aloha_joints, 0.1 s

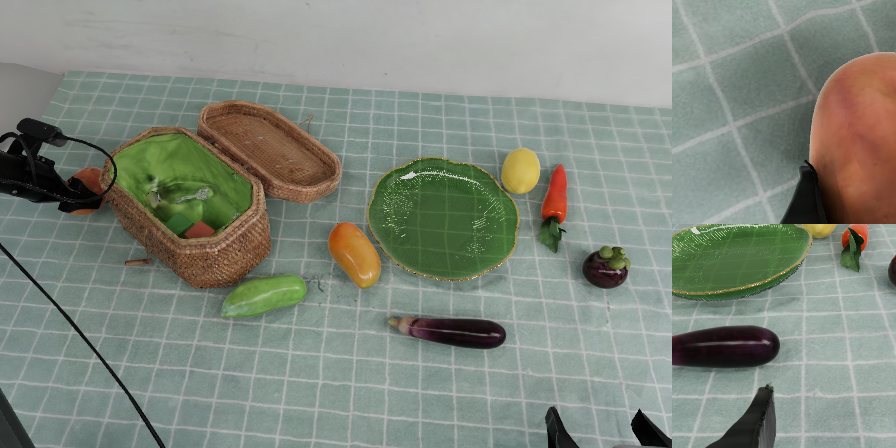R joints 3 -1 1 8 26 -3, 168 -279 117, 92 10 -38, 7 -99 -9, 99. L joints 33 132 -108 -35 64 68, 475 480 46, 40 -32 -86, -39 -91 16, 63. Camera -14 3 739, 56 6 -82, 10 -99 0
[0.575, 2.300, -1.879, -0.604, 1.120, 1.183, 0.63, 0.053, -0.019, 0.009, 0.139, 0.462, -0.049, 1.00]

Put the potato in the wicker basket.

[0.600, 2.117, -1.841, -0.545, 1.161, 1.128, 0.23, 0.053, -0.019, 0.009, 0.139, 0.462, -0.049, 1.00]
